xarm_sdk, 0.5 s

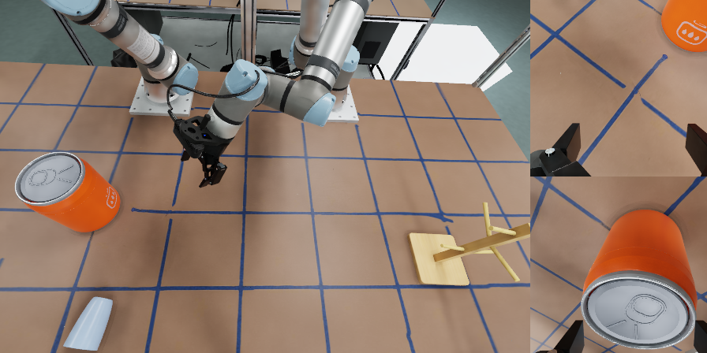R 583 -579 285, -15 44 -88, -79 -59 -16, 88. L 531 -139 229, 23 -49 -84, -80 -59 12, 88. Camera 871 15 817, -49 6 -87, 1 100 6
right.set_servo_cartesian([583.4, -579.2, 285.4, -169.8, 26.2, -48.9])
right.set_gripper_position(842)
left.set_servo_cartesian([531.2, -139.0, 229.0, 171.8, -31.7, -48.9])
left.set_gripper_position(843)

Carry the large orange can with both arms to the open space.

right.set_servo_cartesian([582.2, -602.7, 268.7, -170.0, 30.3, -54.2])
right.set_gripper_position(849)
left.set_servo_cartesian([531.0, -179.8, 214.9, 172.1, -34.8, -54.4])
left.set_gripper_position(850)
